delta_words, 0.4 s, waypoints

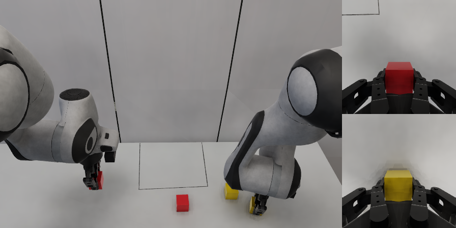R 299 856 548, 0 100 0, -23 0 -97, 38. L -222 746 563, 0 100 0, 4 0 -100, 37. Camera 882, 1 65 76, 100 -2 0

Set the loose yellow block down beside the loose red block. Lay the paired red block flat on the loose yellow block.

R up 28 close 37 L right 1 tipaway 0 close 37
